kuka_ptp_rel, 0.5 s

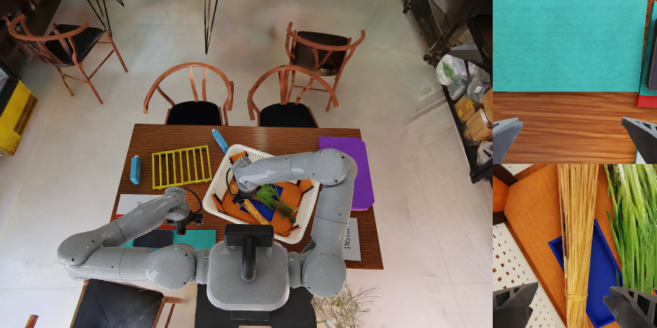R joints -154 79 144 -106 164 41 -41, 319 13 124, 0 1 -100, 67 -74 -1, 57. L joints 162 0 -137 -136 32 -36 -69, 224 267 72, 0 0 -100, -5 100 0, 79. Camera -129 -13 1305, 46 3 -89, 4 -100 -2

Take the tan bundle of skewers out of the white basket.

R: PTP_REL {A1 -6.83, A2 1.13, A3 -3.10, A4 1.43, A5 -7.05, A6 -4.47, A7 2.00}
R: GRIP(55.9)
L: PTP_REL {A1 0.01, A2 0.00, A3 -0.02, A4 -0.02, A5 0.00, A6 0.08, A7 -0.01}
L: GRIP(78.8)
